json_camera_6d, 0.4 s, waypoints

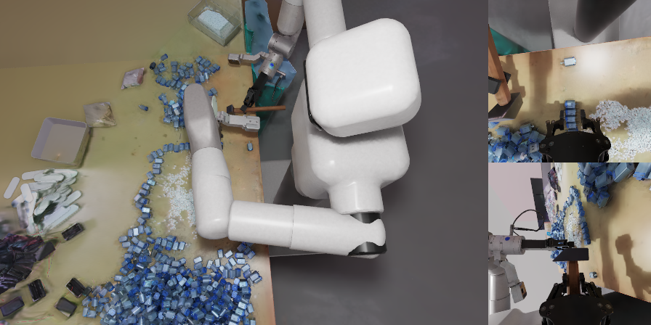R 3 -188 1093, -51 86 -3, 13 11 99, 24. L -83 -75 1083, 14 28 95, 0 96 -28, 32. Camera 1080, 0 -31 -95
{"right": {"position": [0.003, -0.188, 1.093], "rotation": [-0.850, -0.500, 0.166, 0.129, 0.109, 0.986], "gripper": 0.024}, "left": {"position": [-0.083, -0.075, 1.083], "rotation": [0.991, -0.035, -0.132, -0.003, 0.961, -0.278], "gripper": 0.032}}

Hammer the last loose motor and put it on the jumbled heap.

{"right": {"position": [0.003, -0.188, 1.093], "rotation": [-0.850, -0.500, 0.166, 0.129, 0.109, 0.986], "gripper": 0.008}, "left": {"position": [-0.043, -0.058, 1.083], "rotation": [0.870, 0.484, -0.097, -0.491, 0.832, -0.257], "gripper": 0.032}}
